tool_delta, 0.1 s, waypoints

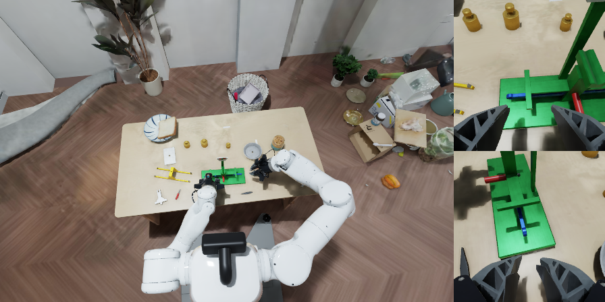R 141 1208 469, -61 79 10, 19 2 98, 21. L -86 1185 412, 0 76 65, 100 0 -1, 44. Camera 1289, 0 90 44, 100 0 0

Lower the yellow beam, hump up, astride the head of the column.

R490504476490498514501 L514444503500499500501
